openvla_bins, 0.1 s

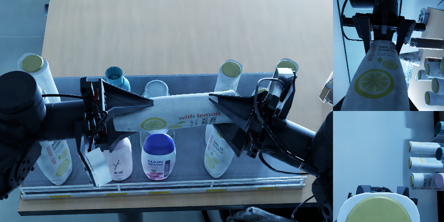R 73 -2 636, -87 -42 26, 1 51 86, 43. L -31 4 632, 99 -8 6, 0 53 85, 51. Camera 872, 4 -52 -85

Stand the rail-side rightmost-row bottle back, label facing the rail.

128 128 128 129 128 128 0 128 128 128 129 128 128 54
